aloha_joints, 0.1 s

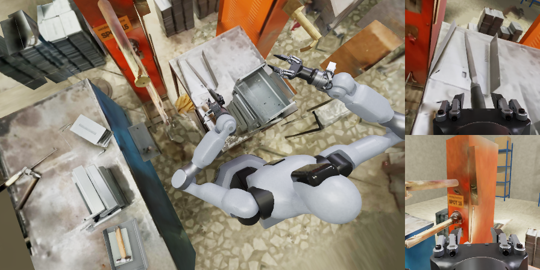R joints -101 -2 88 125 102 -23 -1, 518 -184 422, 81 56 -17, 56 -83 0, 56. L joints 15 -54 25 -113 -108 16 -74, 584 62 101, 74 -16 -65, 6 -95 31, 51. Camera 215 306 1267, 16 -7 -99, -43 -90 0
[0.255, -0.939, 0.436, -1.965, -1.877, 0.284, -1.296, 0.57, -1.769, -0.031, 1.531, 2.175, 1.781, -0.404, -0.019, 0.62]

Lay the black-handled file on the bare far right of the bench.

[0.261, -0.953, 0.448, -1.930, -1.848, 0.281, -1.261, 0.58, -1.769, -0.031, 1.531, 2.175, 1.781, -0.404, -0.019, 0.63]
